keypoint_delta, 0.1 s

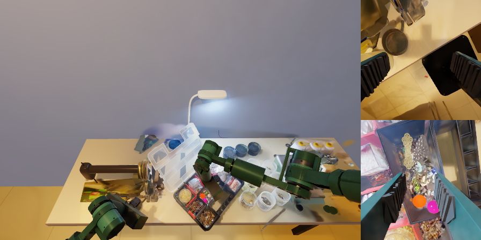R 139 811 348, 23 96 13, 47 1 -88, 34. L -187 782 231, 13 97 22, 86 0 -51, 80. Base. Camera 899, 0 71 71, 100 1 0

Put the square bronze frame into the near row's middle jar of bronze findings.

R501505500501500495496500506 L500500500500500501500500500 B500500500
